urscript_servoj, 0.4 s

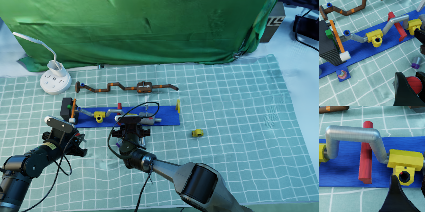R joints 61 124 -83 -66 40 107, 376 63 50, 74 7 -67, 2 -100 -8, 33. L joints -9 60 -47 -18 42 27, 285 224 191, 58 -27 -77, -42 -91 -1, 18. Camera 48 -27 902, 43 -3 -90, -3 -100 2
servoj([1.0562, 2.1594, -1.4509, -1.1585, 0.6984, 1.8607]) # right
rq_move(171) # right
servoj([-0.1573, 1.0447, -0.8247, -0.3153, 0.7268, 0.4797]) # left
rq_move(210) # left

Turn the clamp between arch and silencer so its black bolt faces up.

servoj([1.0295, 2.2323, -1.6117, -0.9191, 0.7749, 1.6937]) # right
rq_move(168) # right
rq_move(249) # left
